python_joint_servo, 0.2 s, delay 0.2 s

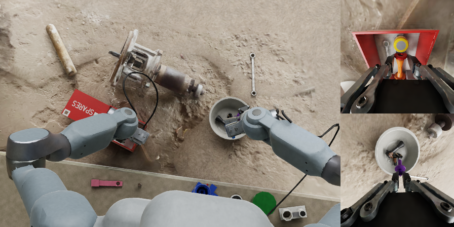R joints -21 53 -61 78 -27 -27 -38, 428 -184 123, 28 1 -96, 86 44 26, 10. L joints 33 -55 57 -66 25 23 42, 317 253 28, 4 10 -99, -94 35 0, 34. Camera 100 44 1551, 21 3 -98, 14 -99 0
right.servo_j([-0.374, 0.917, -1.065, 1.368, -0.466, -0.466, -0.668])
right.gripper.move(0.010)
left.servo_j([0.571, -0.953, 0.988, -1.145, 0.433, 0.403, 0.734])
left.gripper.move(0.034)

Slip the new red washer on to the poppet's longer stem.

right.servo_j([-0.359, 0.938, -1.081, 1.363, -0.487, -0.482, -0.696])
right.gripper.move(0.000)
left.servo_j([0.572, -0.952, 0.988, -1.146, 0.435, 0.405, 0.730])
left.gripper.move(0.000)
